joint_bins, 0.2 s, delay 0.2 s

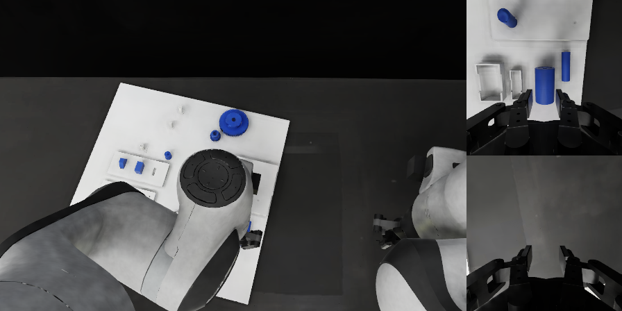R joints 7 -21 -11 -162 -7 142 -28, 357 -265 158, 0 0 -100, -24 -97 0, 36. L joints -40 7 8 -147 -2 155 -61, 383 17 78, 0 0 -100, -24 -97 0, 31. Camera 236 -2 822, 38 -1 -93, -1 -100 0

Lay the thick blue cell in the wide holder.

128 128 128 128 128 128 128 108 128 133 127 128 126 133 129 141
